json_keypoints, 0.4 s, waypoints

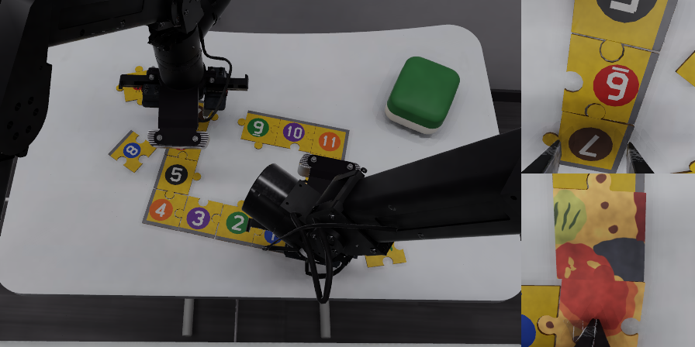R 214 -72 14, 29 -3 -96, -20 -98 -3, 0. L 404 103 29, -1 0 -100, 2 100 0, 42. Camera -12 10 711, 42 -2 -91, 0 -100 2
{"right": {"points": [179.2, -68.1, 129.2, 215.9, -62.3, 14.6, 211.9, -81.9, 14.1]}, "left": {"points": [405.3, 103.1, 149.3, 404.7, 133.9, 29.2, 403.4, 72.0, 29.3]}}

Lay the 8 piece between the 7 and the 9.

{"right": {"points": [176.0, -74.0, 121.4, 208.7, -69.5, 5.6, 204.5, -89.1, 5.4]}, "left": {"points": [401.0, 114.9, 159.3, 367.7, 139.9, 39.0, 433.9, 87.4, 39.5]}}
